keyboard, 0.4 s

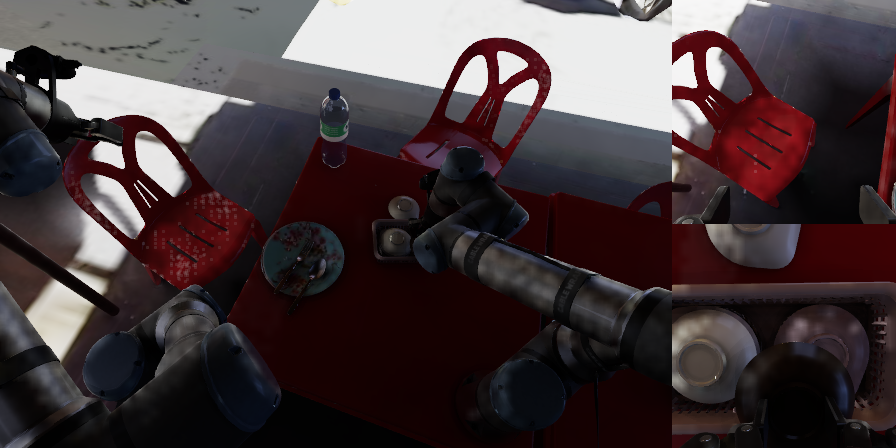R 251 882 489, 0 100 0, 100 0 2, 42. L -454 552 522, 2 88 48, 100 0 -4, 87. Camera 974, 1 85 52, 100 -1 0

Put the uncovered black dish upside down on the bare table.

R> a27 f3 s56 x14
